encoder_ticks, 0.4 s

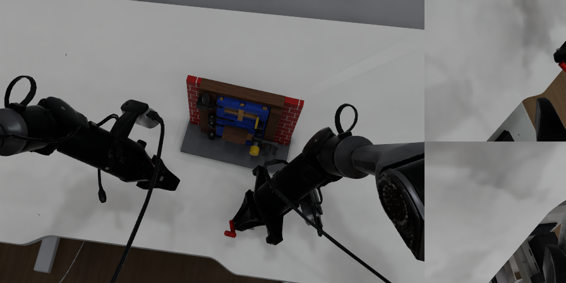R joints 27 122 -55 57 49 61, 203 -45 70, -37 52 -77, -93 -23 28, 5. L joints -15 100 -40 -65 44 62, 239 91 150, -3 -67 -74, -40 -67 62, 23. Camera 5 -17 886, 39 5 -92, 13 -99 0
2358,3437,1424,2700,2604,2740,5,1876,3190,1589,1308,2549,2755,23

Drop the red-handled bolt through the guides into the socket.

2317,3454,1378,2897,2704,2816,0,1846,3236,1601,1138,2610,2914,23
